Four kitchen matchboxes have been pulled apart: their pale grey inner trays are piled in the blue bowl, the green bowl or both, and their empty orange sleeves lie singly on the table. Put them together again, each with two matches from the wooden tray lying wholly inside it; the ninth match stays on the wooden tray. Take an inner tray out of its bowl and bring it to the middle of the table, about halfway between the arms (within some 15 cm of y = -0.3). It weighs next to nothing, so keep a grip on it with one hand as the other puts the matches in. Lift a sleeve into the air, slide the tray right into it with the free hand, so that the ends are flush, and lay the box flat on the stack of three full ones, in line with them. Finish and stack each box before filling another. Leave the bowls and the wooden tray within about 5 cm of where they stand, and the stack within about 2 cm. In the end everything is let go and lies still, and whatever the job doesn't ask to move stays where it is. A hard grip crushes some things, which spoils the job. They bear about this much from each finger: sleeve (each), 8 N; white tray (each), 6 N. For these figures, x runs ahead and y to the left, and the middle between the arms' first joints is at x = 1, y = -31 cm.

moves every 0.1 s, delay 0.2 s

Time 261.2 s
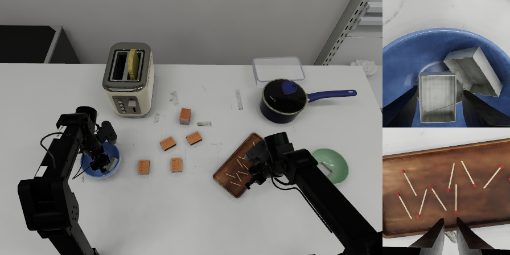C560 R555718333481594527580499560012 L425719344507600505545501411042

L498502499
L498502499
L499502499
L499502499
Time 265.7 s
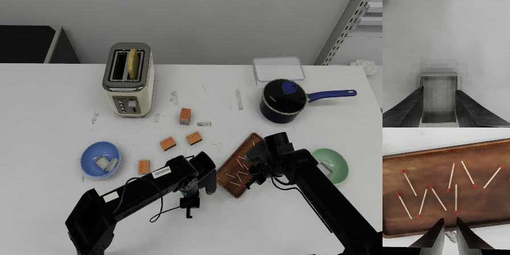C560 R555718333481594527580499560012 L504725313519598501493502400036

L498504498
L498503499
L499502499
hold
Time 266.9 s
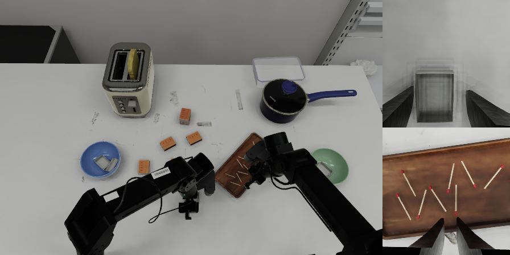C560 R555720334481594527580499560012 L503726312522597499494500400052

R495516513 L502496503501501467500
R496513509 L503495504501502466500
R499510502 L503494504501502467500
R502509497 L502494504502501469500
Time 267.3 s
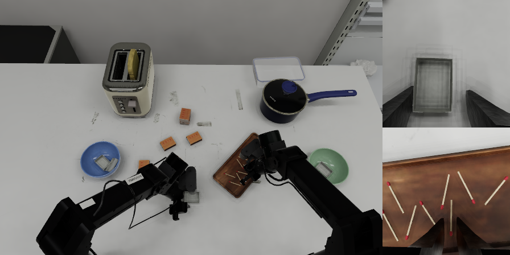C560 R553726338481594527580499561012 L501727312554584498496500400052

R503505497 L502495504502501476500
R503505497 L502496504502501483500
R503505497498500499489 L502496502502501490493
R503505497498500499489 L502497501502500495493
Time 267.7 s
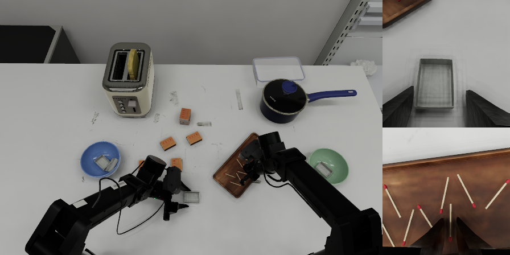C560 R553727339480594529580499561012 L501727312579561497496501400052

R503505497 L502497501501500498495
R504504498 L501497501
R497492495499498498500 L501498501501500500485
R491480492500495499500 L501498501501500500485
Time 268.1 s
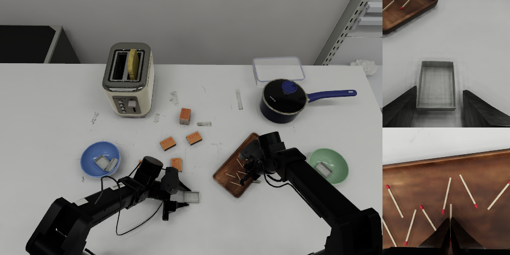C560 R553727339479594528579500561001 L501726312583556498496502400046

R469478481501487501500 L501498501501500500491
R449480476504481504500 L500498501
R436487470503477505500
R435491469503477506500
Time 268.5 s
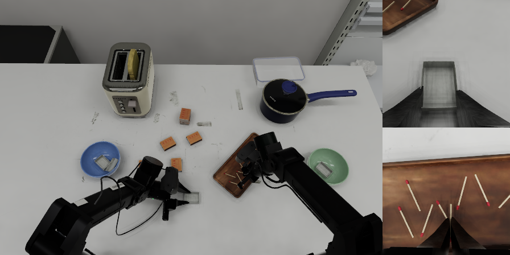C560 R547723334479594526573498568001 L501726312583556498496502400033

R435492470503478507500
R435493470503478507500
R439494472502479507500
R443492475502480507500
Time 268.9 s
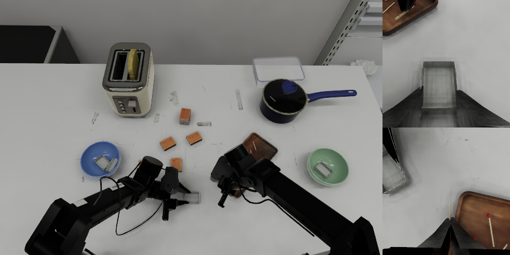C560 R524722322468593520551499586000 L501726312583556498496502400033

R458497483502486506500
R470504489501491505500
R484502496501496504500
R491499498500497503500
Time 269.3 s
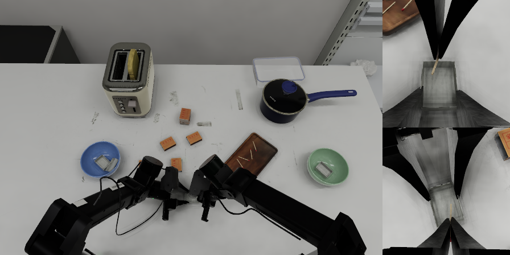C560 R508723313461591514531499595000 L501726313583556498496502400033

R494495499500498503500
R494495499500499503500
R494494499500499503500
R494494499500499503500
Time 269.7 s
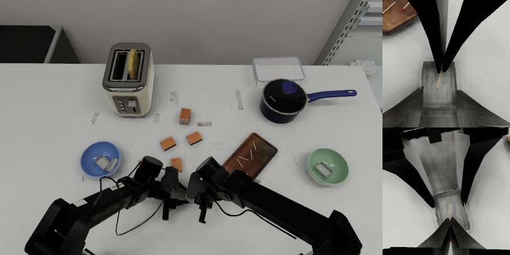C560 R506724312460591513529499596000 L501726313583556498496502400033

R495495499
R496496500
R498497500
R499498500
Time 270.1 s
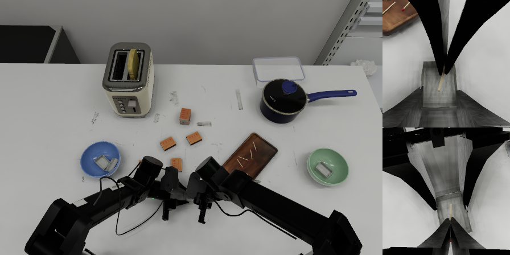C560 R505724312459590513529500596000 L501726313583556498496502400033

hold
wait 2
R498504501
R496508502
R497511501
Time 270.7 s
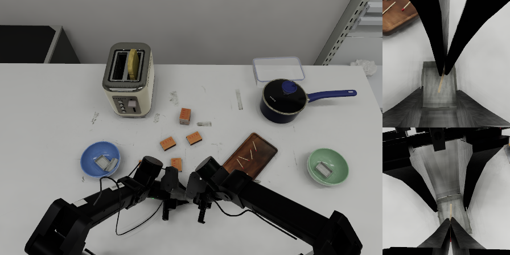C560 R504723312458590513529500596000 L501726313583556498496502400033

R500513500
R502511499
R502509499
R501507500
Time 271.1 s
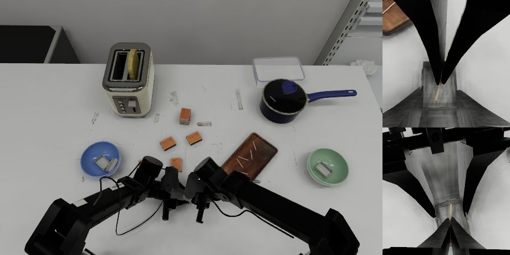C560 R503725313457589513528499596000 L501726313583556498496502400033

R501505500
R502505499499500499514
R502504499500500499511
R502504499500500499508
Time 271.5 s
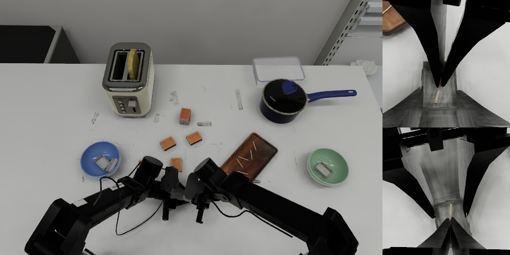C560 R503726313457589513528499596002 L501726313583556498496502400033

R502503499
R501502500
hold
R509491503500501499500
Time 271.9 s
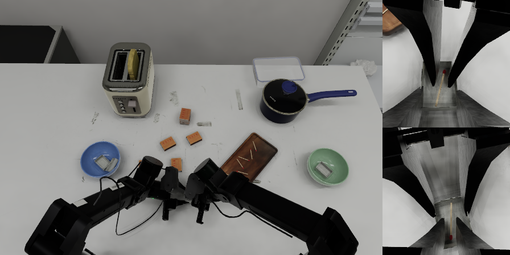C560 R503727312457589513528499596011 L501726313583556498496502400033

R518481505
R537480514499503497500
R549484521499504496500
R559492525498505494500
R560494525498504495500
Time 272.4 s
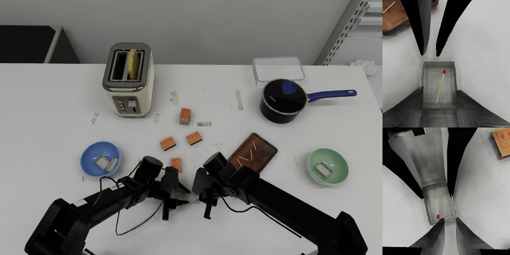C560 R512722316460590514532499595011 L501726313583556498496502400033

R554495523498503496500
R548495520498502496500
R536495514498501498500
R527497509498500498500
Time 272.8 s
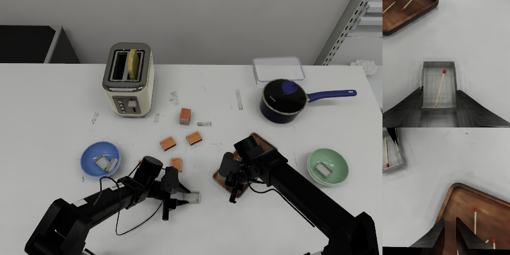C560 R534721327468593515540499592011 L501726313583556498496502400033

R513498503
R504498500
R499499499
R499498499
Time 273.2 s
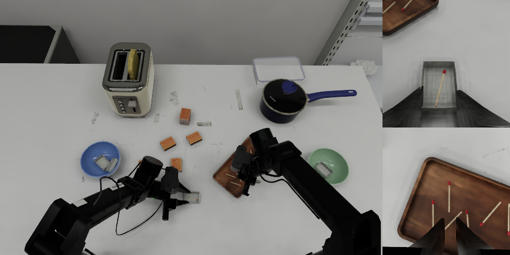C560 R543720330470594515541499591011 L501726313583556498496502400033

R499498499
R499498499
hold
hold
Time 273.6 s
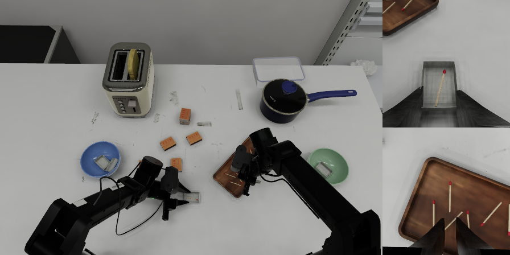C560 R543720330470594514540499592011 L501726313583556498496502400033

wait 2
R495504502
R490509504
R484514507
R483517508
R488516507
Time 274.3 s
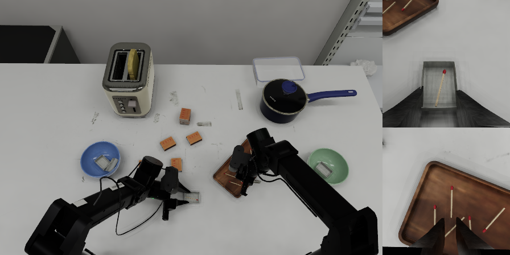C560 R541722331469594513539500592011 L501726313583556498496502400033

R494514505
R501512501
R504511499
R504507499
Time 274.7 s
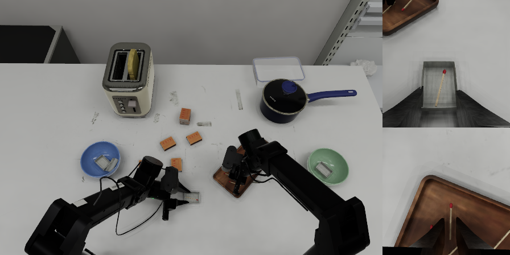C560 R537726333469594513539500592011 L501726313583556498496502400033

R504505500
R504505500500501498489
R504505500500501498489
R503505498
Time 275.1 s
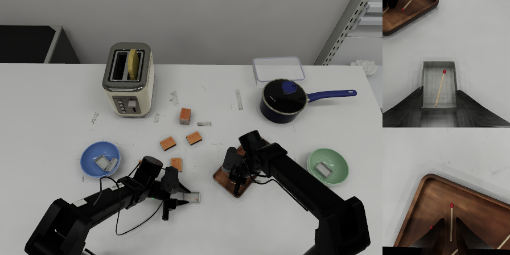C560 R537727333468594514539500592007 L501726313583556498496502400033

R503506499
R503505499
R503505499
R503504499
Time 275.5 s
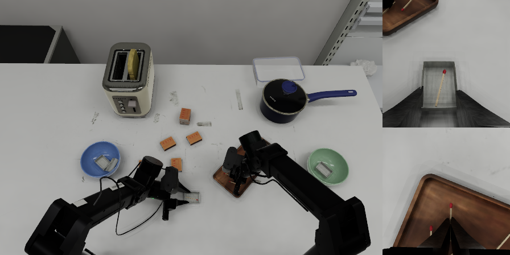C560 R537727333468593514540500592000 L501726313583556498496502400033

R503503499
R498493496
R493482494500499499500
R473479484501497502500
R455480478502496506500
R444488473502495507500
R443492473502496507500
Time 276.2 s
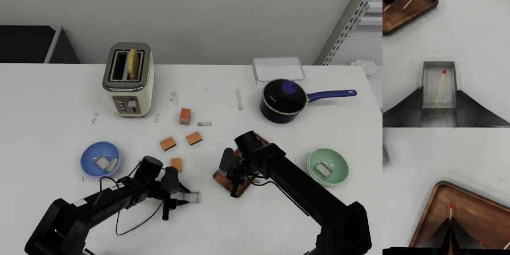C560 R531723329468594514537499593000 L501726313583556498496502400033

R447495476502496507500
R452496479502497506500
R466503487501499504500
R477507492501500503500
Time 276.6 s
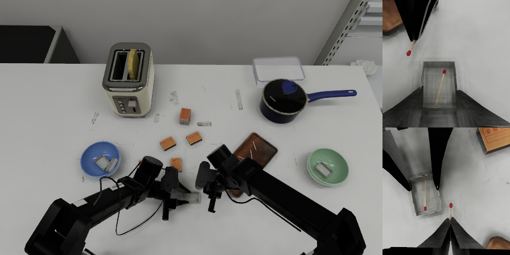C560 R511721318461591513529499596000 L501726313583556498496502400033

R489505499
R495501500
R497499502
R497498502
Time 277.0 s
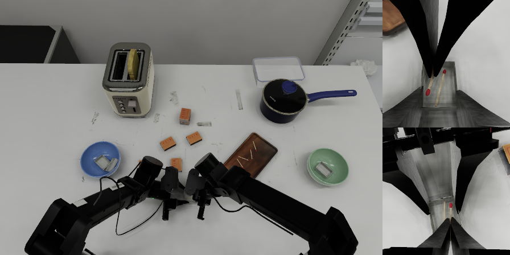C560 R504723314459590513528500596000 L501726313583556498496502400033

R498498501
R498498501
R498498501
R498499501
hold
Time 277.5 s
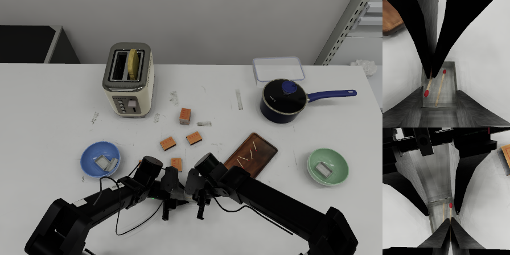C560 R504723315458590513529499596000 L501726313583556498496502400033

hold
hold
R500504497
R501508494
R502510495
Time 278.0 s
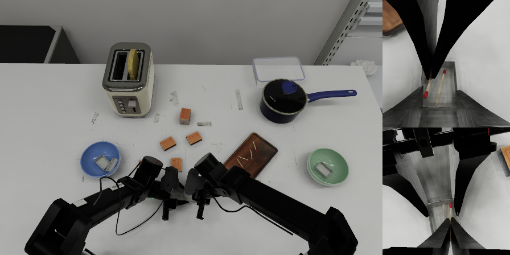C560 R504723315458590513529499596000 L501726313583556498496502400033

R501508498
R500505500
R501505500
R501504499
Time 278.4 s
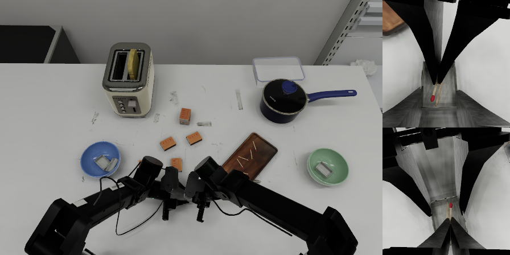C560 R504726314458590513529499596000 L501726313583556498496502400033

R501503499
R501502499499500500514
R501502499499500500511
R501502499499500500508
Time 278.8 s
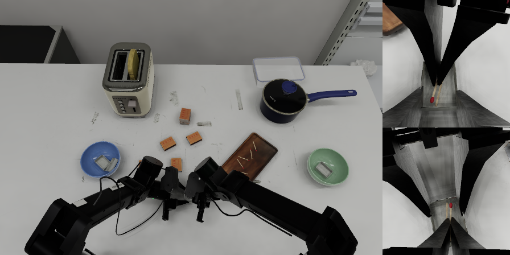C560 R504727314457589514529499596002 L501726313583556498496502400033

R501502499
hold
hold
R502494500500498501500
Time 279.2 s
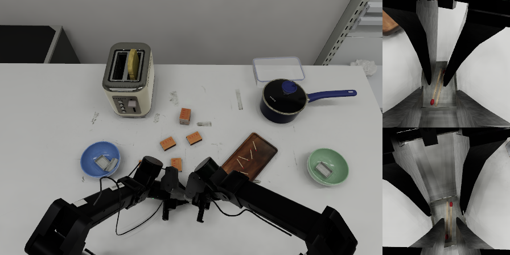C560 R504727313458590513529499596011 L501726313583556498496502400033

R504488500501496502500
R511485499502489505500
R515484497502483509500
R515491496501483509540 L500500500500500500523
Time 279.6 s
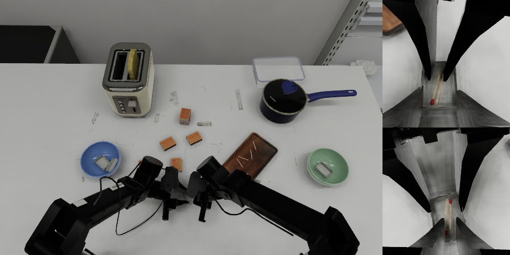C560 R505726314456589512526500597011 L501726313583556498496502400033

R512496495501485507540 L500500500500500500523
R505497496501490504530 L494489504500499500515
R502497497501495502512 L487478508500497501500
R500497497 L487478529499491503500
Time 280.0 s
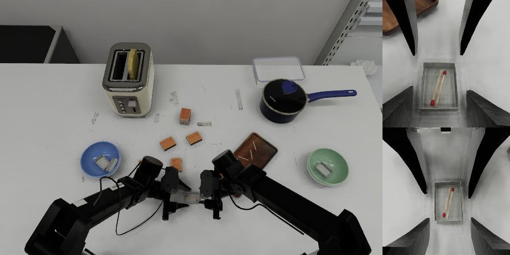C560 R510723313446584504510501600047 L501725313583556498496502400054

R500498498 L492485546498487505500
R500498498 L496495560497483507500
R500498498 L499500563497481507500
R500498498 L501503564497481507500
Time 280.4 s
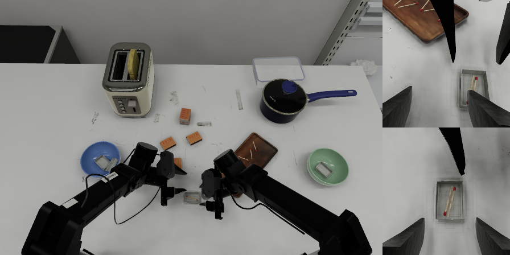C560 R510723313445583504507501600054 L498717326580559509508504400056

L503503565496481507500
L502504560496482507500
L501505553496483506500
L499509537496487505500
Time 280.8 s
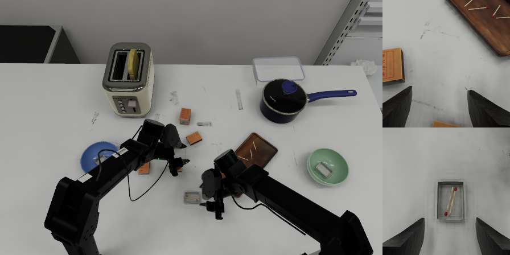C560 R510722313444583504507500600054 L500717351571565525530504405056

L499512526497491503500
L498511512497495502500
L498506504498498501500
L499503501
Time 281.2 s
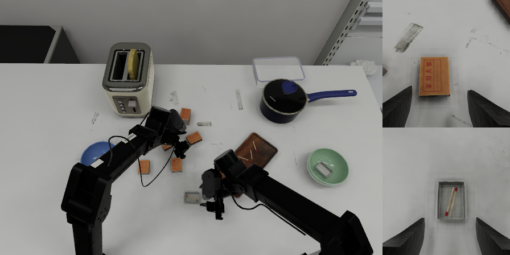C560 R510722313444583503507500600054 L501719365564569533543503410056

L499503501
L499503500
L499503500
L499503500
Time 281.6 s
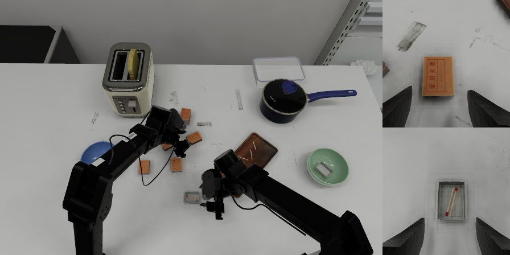C560 R510722312444583503507500600054 L501720365564570533544503410056

L499502500
hold
hold
hold
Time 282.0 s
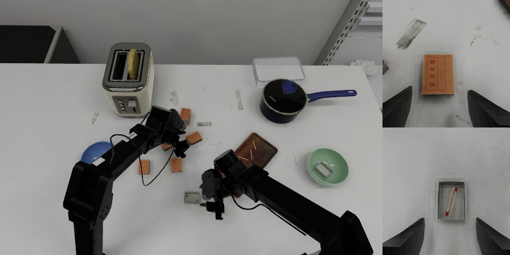C560 R510722312444583503507500600054 L500720365563570533544502410056

R496508501 L508505505
R492515501 L515511510501499500500
R489518502 L515515509
R489515503 L513515506
R493509504501500500492 L507507505501499500494
R498505504501501499492 L503502503501499500494
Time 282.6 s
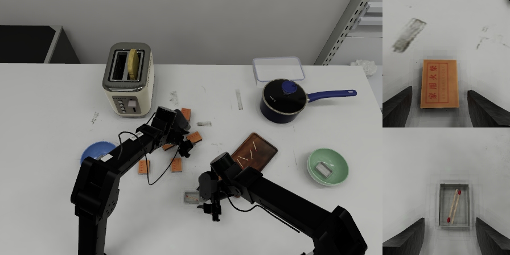C560 R508726312444583502505501600054 L504725368562571533545502411056

R500502503501501499495 L502498502
R500502503 L502499501
R500501503 L501499501
R500501503 L501499501
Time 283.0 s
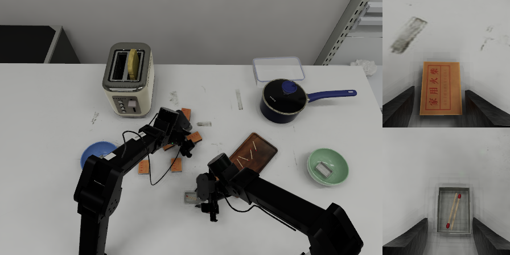C560 R507728312444583502505501600047 L505727369562571534546502411051

R500501502
hold
R500500501500500500485 L501500500500500500483
R500500501500500500485 L501500500500500500483
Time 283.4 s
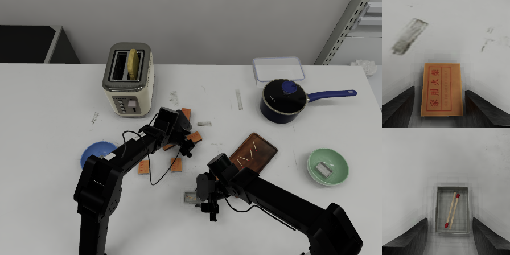C560 R507728312445583503506500600047 L505726369562570534546503411051

R500500501500500500491 L500500500500500500490
hold
hold
hold
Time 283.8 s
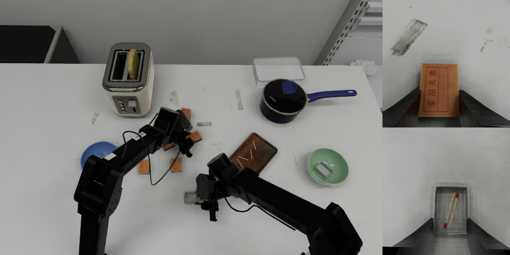C560 R507728313445583503506500600034 L505726369562570534546503411037

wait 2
R502494500500499501500 L500487495500502500500
R505488500500498503500 L499475490500504500500
R507485499500496508500 L495472468500510500500
R507484499500493513500 L493476448500516499500
R508488499499491516500 L490489433499520500500
R509490500499490517500 L490497429498521500500
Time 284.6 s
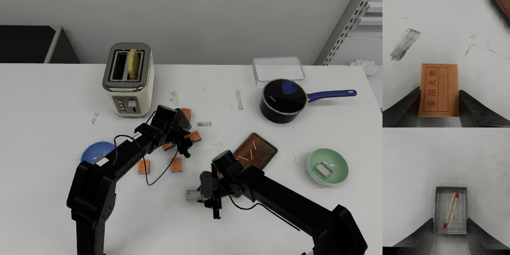C560 R509725314440580502504500600034 L504718363564570531541503409037

R510490501499490517500 L491498428499522500500
R510491500499490517500 L491497429499522499500
R511494500498490517500 L492497434500520499500
R511495499497489517500 L492498438499518499500
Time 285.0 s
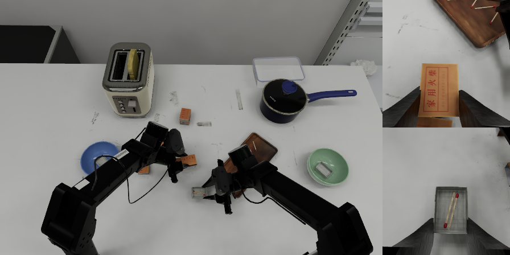C560 R513721315426567495494501600034 L500716338570570514517502402037

R511494499497490516500 L501499455499513500500
R509493499497491515500 L509499469499509500500
R504495499498493511500 L508500484499505499500
R499498498499496507500 L502500492
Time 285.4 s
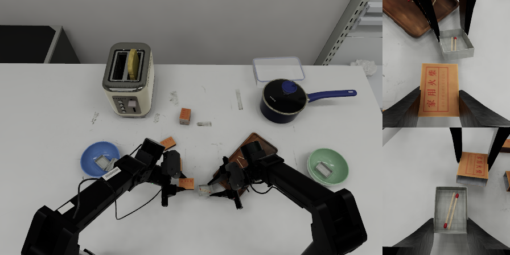C560 R517720317415551485484502599034 L498714319571570501499503400037

R497498497499498504500 L499500496
R498498498 L499500496
R499499497 L499500497
R499498497 L499500497
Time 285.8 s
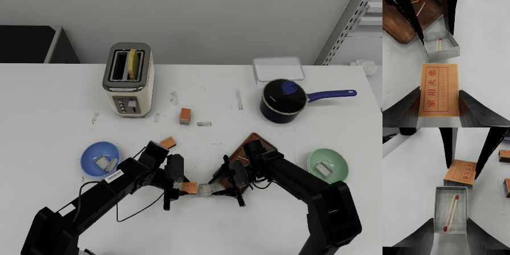C560 R517719317413545481480502598034 L500714317571570499496503400037

R499498497 L499499497
R499498497 L500499497
R499499498
hold
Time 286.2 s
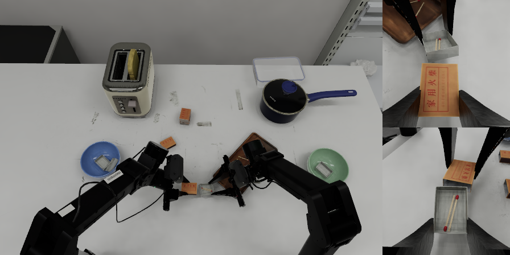C560 R517719317412544481479502598034 L500714317572570498495502400037

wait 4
R499500499501500499500
R498500500501500498500
R496501500
R495502502
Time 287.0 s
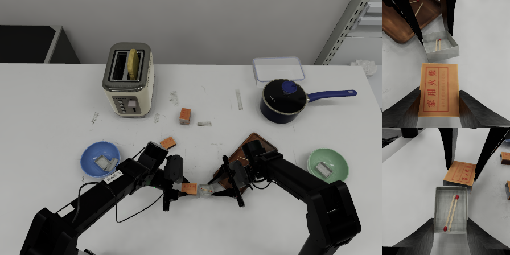C560 R517719316412543480478502598034 L500714316572570498495502400037

R495502503
R496503503
R498503504501501497500
R499503505502501495500
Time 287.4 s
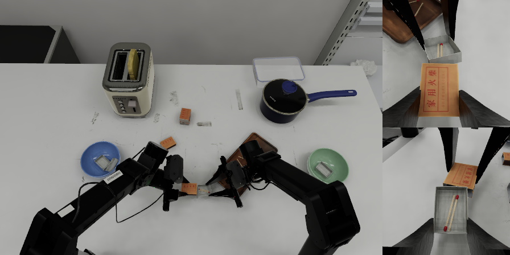C560 R515719316413544479478502598034 L500714316572570498495502400037

R500501506503501490500
R501499506504501486500
R502497506505501482500
R502495506505500481500
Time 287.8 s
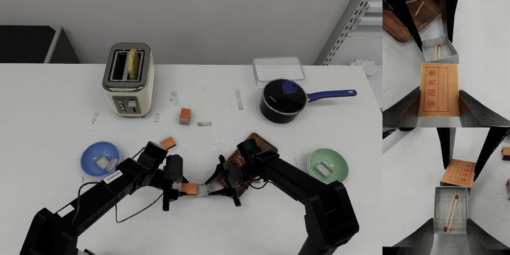C560 R515720317416551480479502598034 L499714316572570498496502400037

R502493504505501481500
R502493503506503481500
R501493502505506484500
R500494501504508487500
